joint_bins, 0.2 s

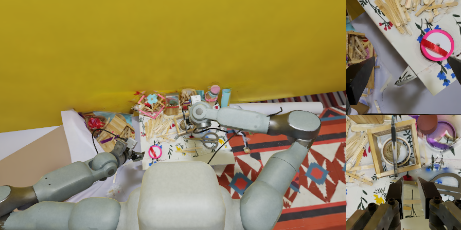R joints 22 50 -70 110 151 -20 71, 447 -90 164, 24 3 -97, 12 -99 0, 19. L joints -9 -4 82 -135 -81 26 -25, 333 201 129, 46 -29 -84, -53 -85 0, 88. Camera 9 9 1287, 40 1 -92, -2 -100 -2

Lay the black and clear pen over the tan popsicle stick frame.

128 128 128 128 128 128 128 51 128 128 128 128 128 128 128 225
